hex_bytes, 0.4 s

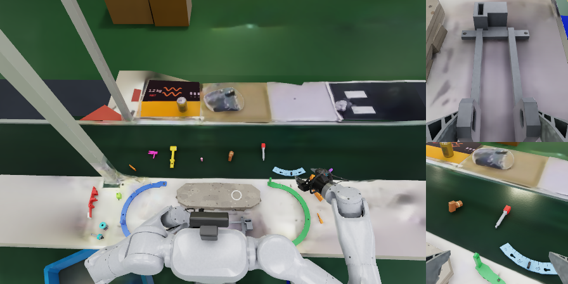R 375 1007 465, -30 59 75, 93 0 37, 82. L -24 1269 304, 70 71 2, 4 -1 -100, 56. Camera 1317, -2 85 53, 100 2 0

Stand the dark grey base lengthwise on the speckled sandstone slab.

80080080080080080002384B7EF7B28057FD806D0F
